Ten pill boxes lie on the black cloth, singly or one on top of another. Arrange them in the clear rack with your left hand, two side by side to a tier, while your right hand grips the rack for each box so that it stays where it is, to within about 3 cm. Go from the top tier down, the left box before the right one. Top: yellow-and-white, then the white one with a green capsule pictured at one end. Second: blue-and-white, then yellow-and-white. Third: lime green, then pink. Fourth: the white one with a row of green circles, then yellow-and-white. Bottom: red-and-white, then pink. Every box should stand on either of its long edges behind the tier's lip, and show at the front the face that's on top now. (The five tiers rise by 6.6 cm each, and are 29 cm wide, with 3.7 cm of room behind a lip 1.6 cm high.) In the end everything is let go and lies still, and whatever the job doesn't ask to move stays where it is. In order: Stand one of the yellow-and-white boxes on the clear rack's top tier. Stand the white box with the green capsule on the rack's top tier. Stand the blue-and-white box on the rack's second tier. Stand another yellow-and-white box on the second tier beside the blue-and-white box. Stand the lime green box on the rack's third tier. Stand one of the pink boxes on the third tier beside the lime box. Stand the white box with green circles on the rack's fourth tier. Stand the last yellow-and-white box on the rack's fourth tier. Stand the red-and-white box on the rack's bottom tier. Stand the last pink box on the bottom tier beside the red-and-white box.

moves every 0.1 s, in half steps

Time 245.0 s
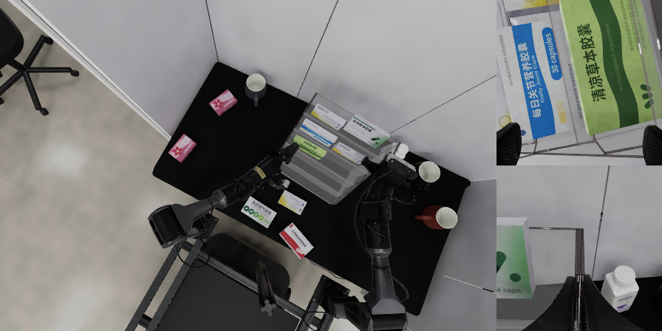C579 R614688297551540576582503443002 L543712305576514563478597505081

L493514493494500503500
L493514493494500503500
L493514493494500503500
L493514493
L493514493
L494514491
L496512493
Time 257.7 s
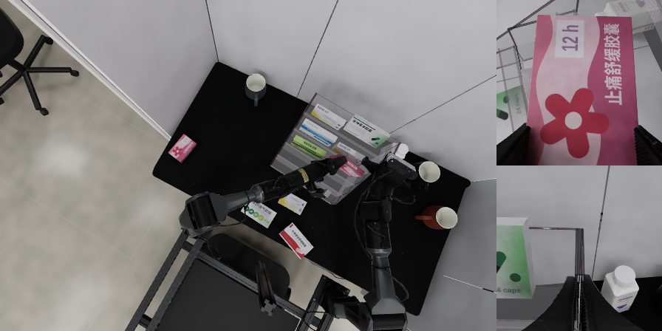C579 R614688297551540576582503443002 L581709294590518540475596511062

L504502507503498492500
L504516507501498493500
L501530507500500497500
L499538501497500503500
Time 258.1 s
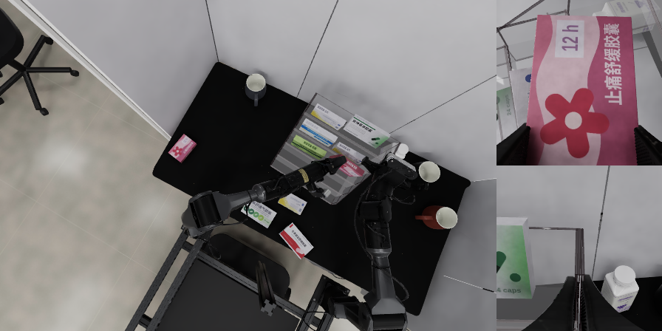C579 R614688297551540576582503443002 L582713295590518541476597510062

L497538497491500506500
L497526497493500504500
L497520497494500503500
L499508499496500501517
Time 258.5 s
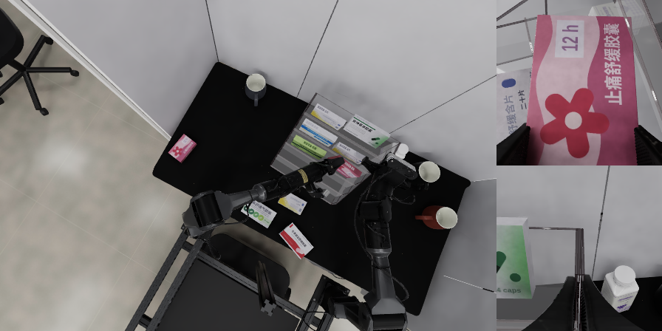C579 R614688297551540576582503443002 L581716294589522540474596507065

L500500500499500499517
L493492496499500499510
L486484491
L477484489
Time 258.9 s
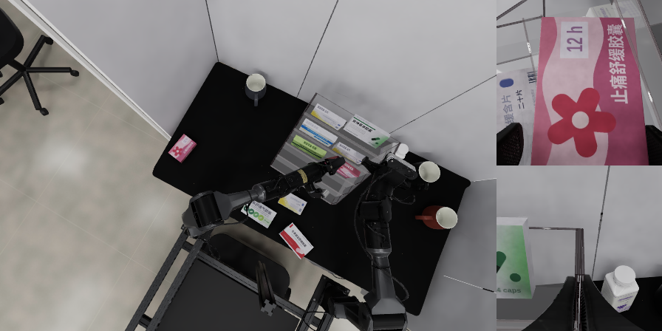C579 R614688297551540576582503443002 L580716294589523540473596506078

L472482486
L463482480
L459482476503502497500
L453480470
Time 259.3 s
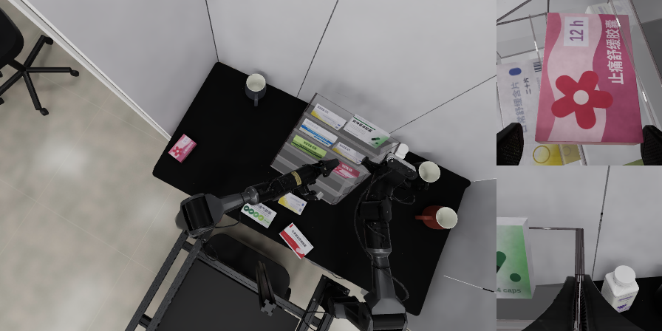C579 R614688297551540576582503443002 L574715292588523540472596505078

L451478467
L468480476503502494500
L485484484503502494500
L494486491
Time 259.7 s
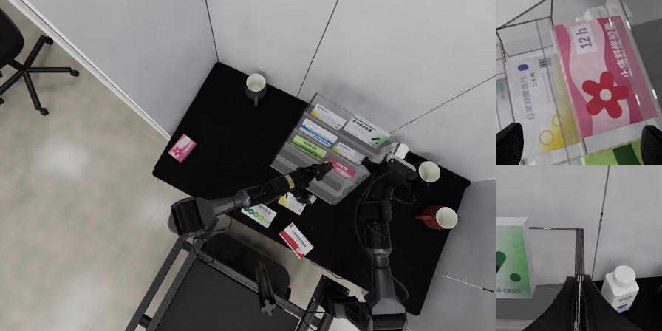C579 R614688297551540576582503443002 L569713289589523540472596505078

L497488492
L499486493
L499488493
L499488493
L499488493
L499488493
L499488493
L499488493
L499488493
L499488493
L499488493
L499488493
L500488494
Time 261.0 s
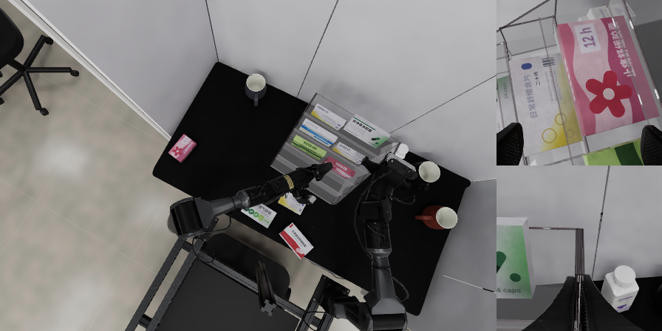C579 R614688297551540576582503443002 L569713289589522540474596505078

L500492494
L500496497
hold
hold
hold
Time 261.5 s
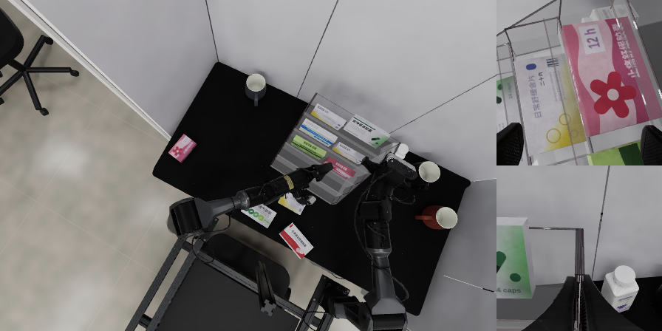C579 R614688297551540576582503443002 L569712289589521540475597506078

L483512494491500506516
L465528490482500513516
L438552480463498525508
L418572477448496535500
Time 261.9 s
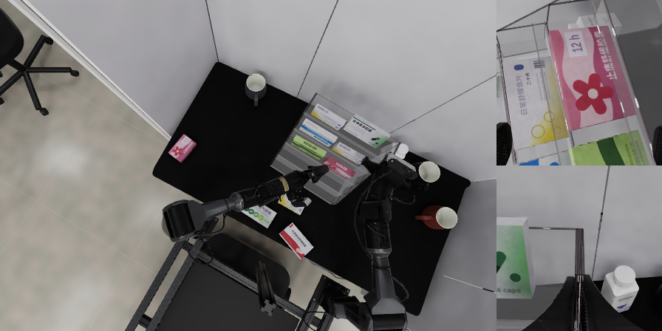C579 R614688297551540576582503443002 L563715285588531536468595495094

L391590467438490545500
L373600460429484551500
L367600449430480552500
L367596443435478553500
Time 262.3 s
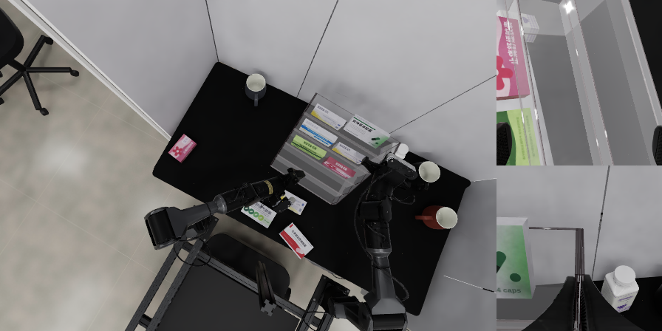C579 R614688297551540576582503443002 L543727278573563525448575459094

L369588441438476553500
L370582437439474555500
L372572433440472556500
L373562429442468558500
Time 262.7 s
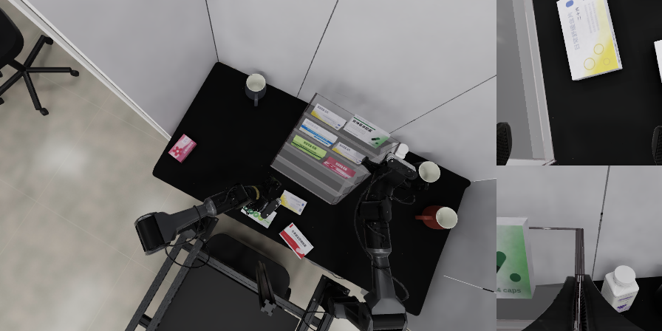C579 R614688297551540576582503443002 L524738268548587510439541432094

L382556432445468558500
L390554434449468556500
L420548450464478544500
L449542463476484530500
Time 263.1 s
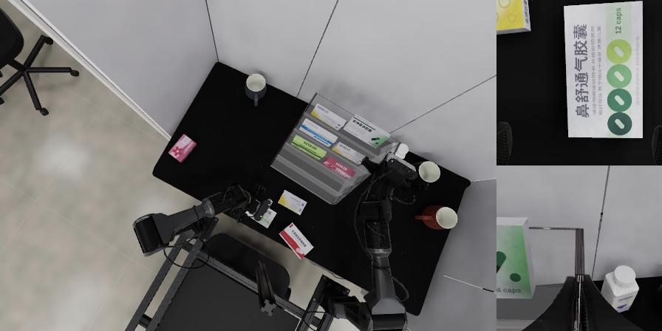C579 R614688297551540576582503443002 L509745260524597495445509417094

L473536476484492518500
L485534484489496511500
L492526489491498508500
L496516490493500504500
